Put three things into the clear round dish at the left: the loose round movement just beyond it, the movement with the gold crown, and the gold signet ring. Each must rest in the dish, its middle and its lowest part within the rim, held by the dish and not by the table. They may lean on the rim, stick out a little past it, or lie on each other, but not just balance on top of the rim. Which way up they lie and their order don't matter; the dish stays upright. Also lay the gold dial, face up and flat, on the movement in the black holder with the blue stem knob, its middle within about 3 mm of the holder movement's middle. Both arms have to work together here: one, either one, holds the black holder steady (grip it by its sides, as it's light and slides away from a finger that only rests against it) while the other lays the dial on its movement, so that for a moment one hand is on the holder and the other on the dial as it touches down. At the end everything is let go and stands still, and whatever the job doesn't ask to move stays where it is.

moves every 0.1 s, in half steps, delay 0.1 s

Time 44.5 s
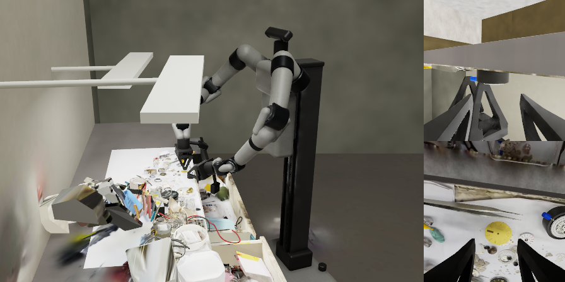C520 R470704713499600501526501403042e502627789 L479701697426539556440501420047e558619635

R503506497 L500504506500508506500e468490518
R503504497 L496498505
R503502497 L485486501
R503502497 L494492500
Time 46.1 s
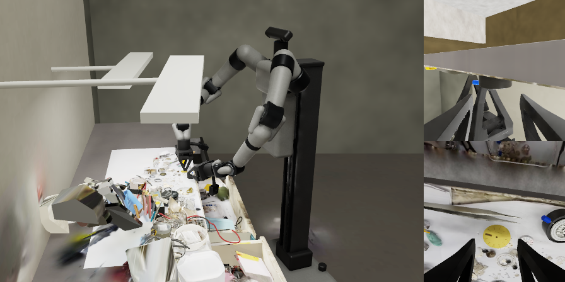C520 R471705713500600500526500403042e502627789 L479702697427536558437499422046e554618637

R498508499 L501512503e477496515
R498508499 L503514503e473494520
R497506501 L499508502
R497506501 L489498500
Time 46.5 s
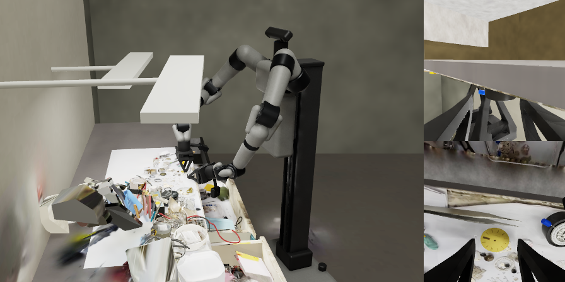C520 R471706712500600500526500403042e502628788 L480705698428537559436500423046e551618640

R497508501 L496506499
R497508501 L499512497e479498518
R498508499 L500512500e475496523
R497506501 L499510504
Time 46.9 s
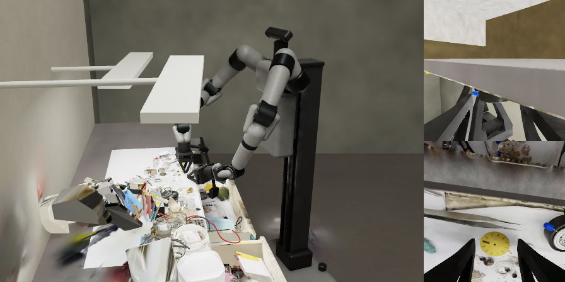C520 R471708712500600500526500403042e502629788 L480707698428537559436500423047e549618641

R497504501 L490498503
hold
R496500501
R496500501 L497502497
R496500501
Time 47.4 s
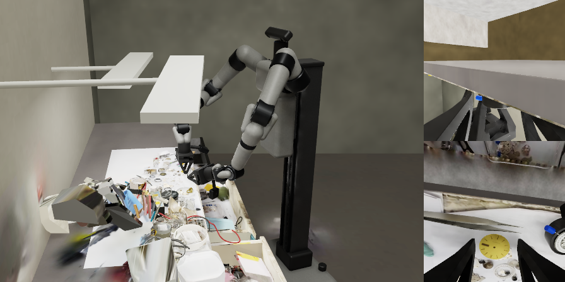C520 R471708712500600500526500403042e502629788 L479706698428537559436500423047e548618643

hold
hold
hold
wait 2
R500500500500500500478 L500500500500500500482
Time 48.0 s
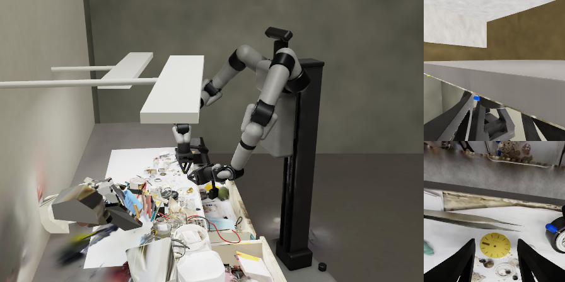C520 R470708712500600500526500403042e502629788 L479706698428536559436499423047e548618643

R500500500500500500478 L500500500500500500482
R499500502500500500489 L500500500500500500491
R499500502500500500492
R500500500500500500492
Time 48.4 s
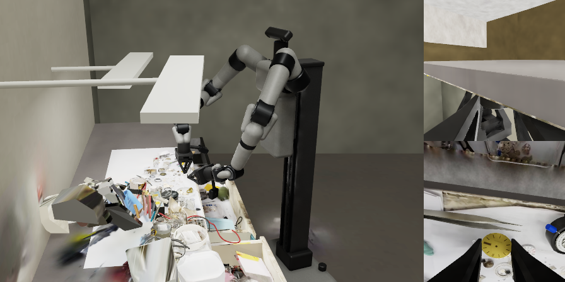C520 R470708712500600500526500403028e502629788 L479706698428536559436499423032e548618643

R500500500500500500492
R499494502 L500500500500500500506
R500486500
R504478495500496500490
R506470489497492501490
R505478491499492502490 Le491494507
R510486489497486501490 Le490494509
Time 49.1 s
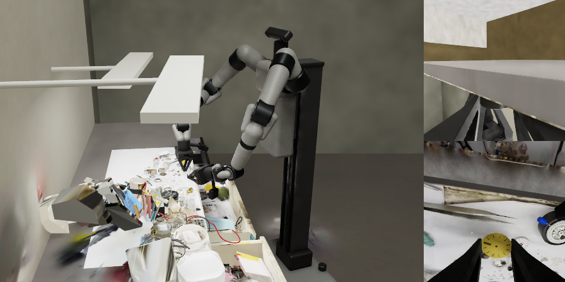C520 R470704711499600498529499404028e502628788 L478706697427536558437500422032e547618643

R517488483497476501490
R514488480497478503490
R514486473495478502490
R517490476495478502490
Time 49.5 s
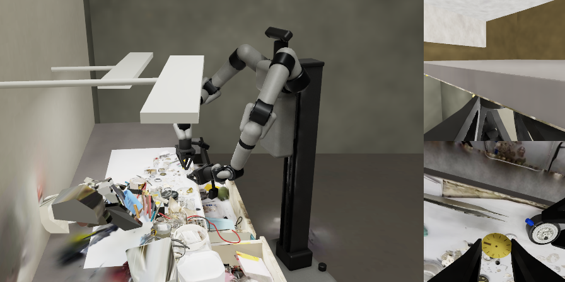C520 R472703709498600497542498409028e501627787 L478706698428536559437499423032e547617644

R518488475495478502490
R515492482496484501490
R515492482496486501490
R513492483497484501490
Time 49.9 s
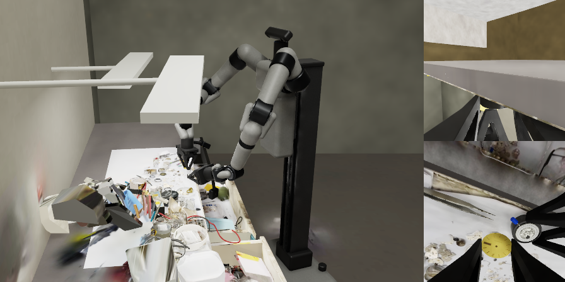C520 R474701706498600494551496414028e500627785 L479706698428536559436500423032e546617644

R516490480495482502490
R514490480495484502490
R514492484497486501490
R510494489498492499490
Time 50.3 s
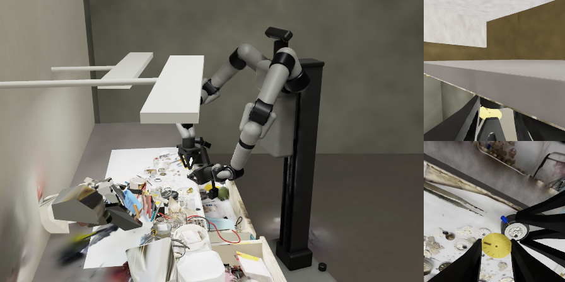C520 R476700703497600491560495420028e500628783 L479706698428536559437500423032e546617644

R509496488498492499490
R510496489497488501490
R509496486497488501490
R509496488497490501490
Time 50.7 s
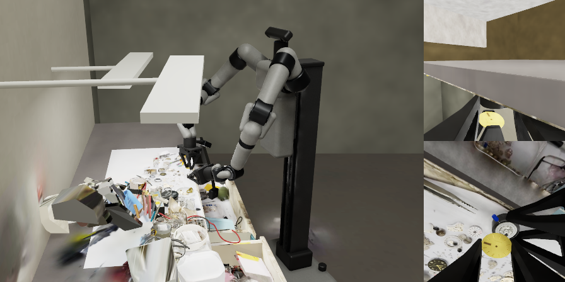C520 R477699701497599490565494424028e500628782 L479706698428536559437499423032e546617644

R509494486497488501490
R508496490497488501490
R506496489497492501490
R503500492
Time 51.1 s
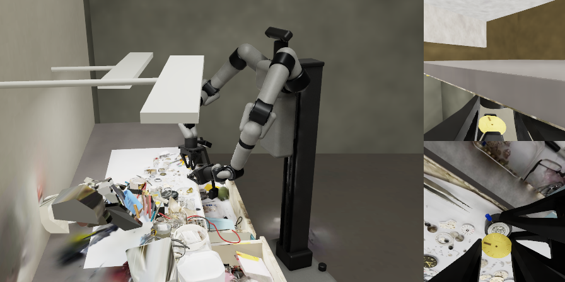C520 R478699700497599488570494429028e500628781 L479706698428536559437499423032e546617644

R505504493
R505506493
R504510495
R503510497
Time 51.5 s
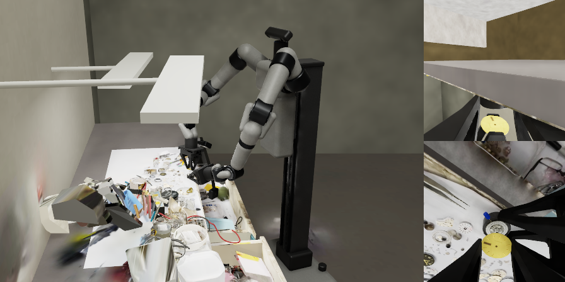C520 R478700699496599488570494429028e500629780 L479706698428536559437499423032e546617644

R503508497
R503504497
R503502497
hold
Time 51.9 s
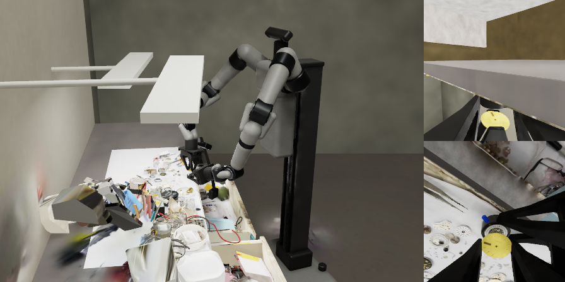C520 R478701699497599488570494429028e500630780 L479706698428536559437499423032e546617644

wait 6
R500502500
R500506500
R500510500
R500508500
R498506499
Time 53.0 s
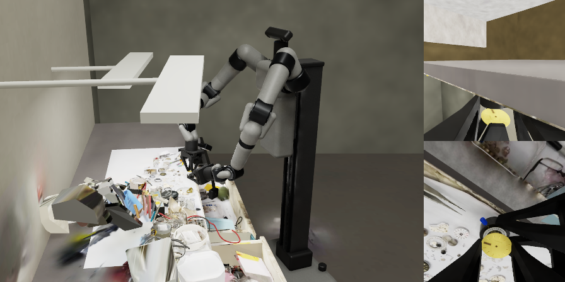C520 R478702698497599488570494429028e501631780 L479706698428536559437499423032e546617644

R498508499
R498510499
R503508499
hold
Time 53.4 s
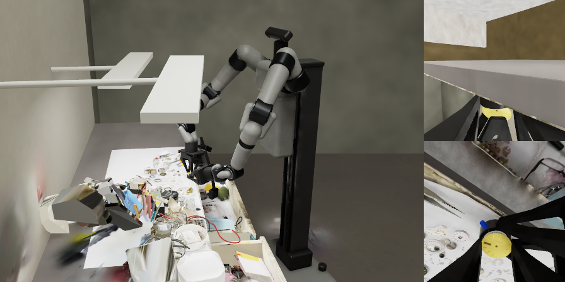C520 R478704698497599488570494429028e501632779 L479706698428536559437499423032e546617644

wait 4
R500502500
hold
R500504500
hold
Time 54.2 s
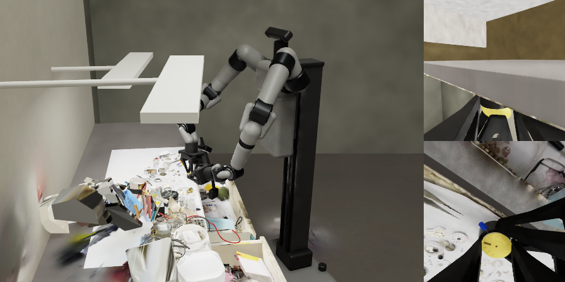C520 R478704698497599488570494429028e501632779 L479706698428536559437499423032e546617644

R500504500
hold
hold
hold
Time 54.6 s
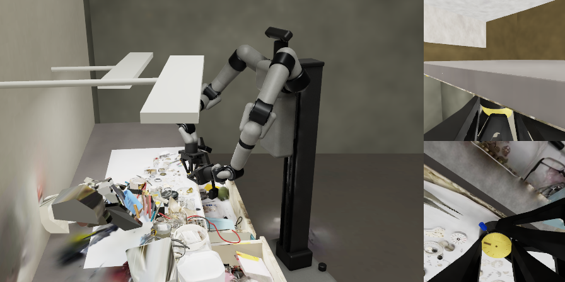C520 R478704698497599487570493429028e501633779 L479706697428536559437499423032e546617644

hold
hold
R501502504
R501502504
hold
hold
hold
hold
R501500503
R501498503
R501500504
R501500503
hold
hold
hold
R499502502
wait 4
R500502500500500500518 L500500500500500500519
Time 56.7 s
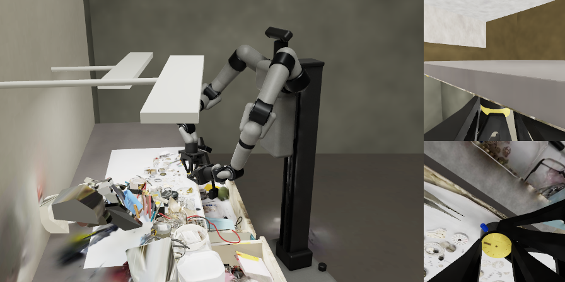C520 R478704698497599487570493429028e501633779 L479706697428536559437499423032e546617644

R500500500500500500518 L500500500500500500519
R500500500500500500513 L500500500500500500512
R497496497
R497496497
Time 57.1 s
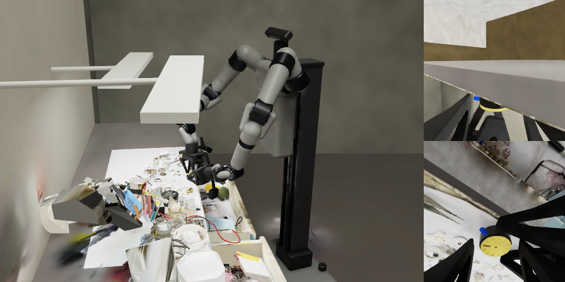C520 R479705699497599488570493429045e501633780 L479706697428536559437499423050e546617644

R497498497
hold
R498492499 L506500496
R501486498 L509498493
R499478497 L517496489
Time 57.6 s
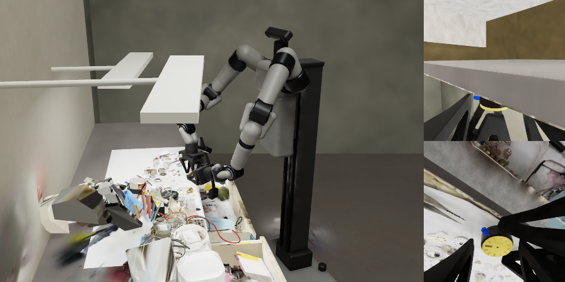C520 R478704699498599487570493429045e501632780 L479706697428536559437499423050e547617643

R500476500 L520498486
R503480499 L517500489
R499478502 L514492490
R499474504 L519484490
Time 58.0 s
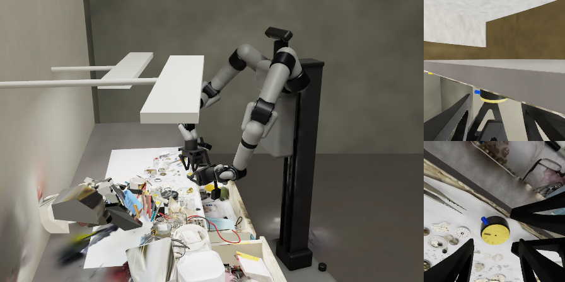C520 R478701699498599487570492429045e500630780 L482705695428536559437500422050e548615642

R494468504 L519482488
R497476503 L513488488
R497478503 L512486491
R498474506 L515482493
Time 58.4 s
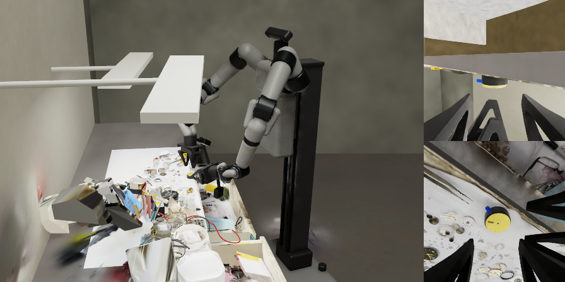C520 R477696700498599487570492429045e499626781 L484702693428536559437500422050e550612640

R493468506 L517480489
R494474504 L510486489
R499488502 L506494496
R504496501 L504498501
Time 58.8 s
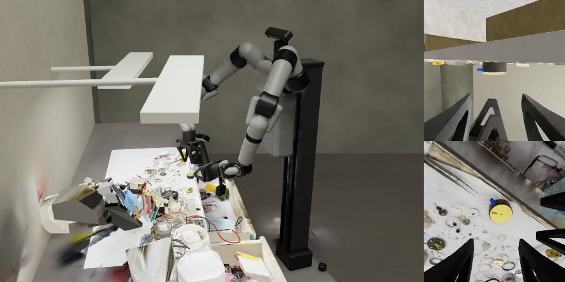C520 R476691700497599487570493429045e498623782 L486699691428536559437499422050e551609638

R504498499 L506500502
L504500501
L504502501
L504502501
hold
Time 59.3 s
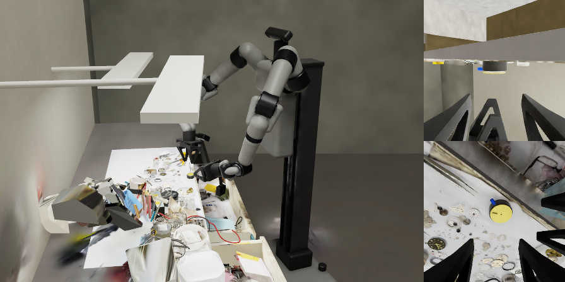C520 R476691700497599488570493429045e498623782 L486699691428536559437499423050e551609638

hold
hold
hold
hold
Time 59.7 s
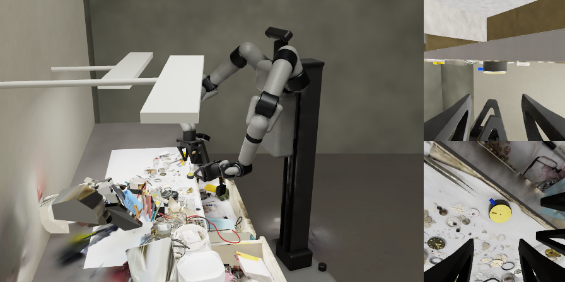C520 R476691700497599488571493429045e498623782 L486699691428536559437499423050e551609638

hold
hold
hold
hold
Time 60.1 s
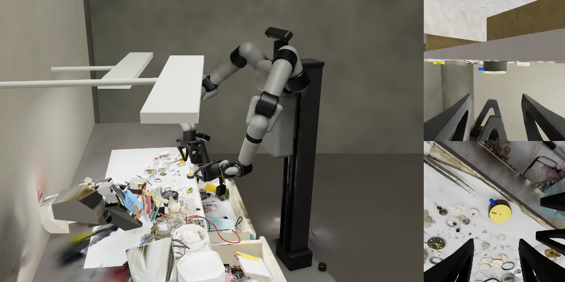C520 R476691700497599488571493429045e498623782 L486699691428536559437499423050e551609638

hold
hold
hold
hold
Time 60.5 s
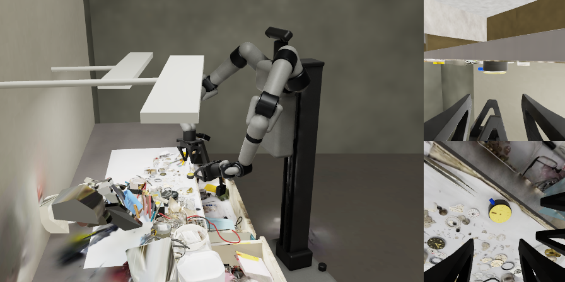C520 R476691700497599488571493429045e498623782 L486699691428536559437499423050e551609638

done
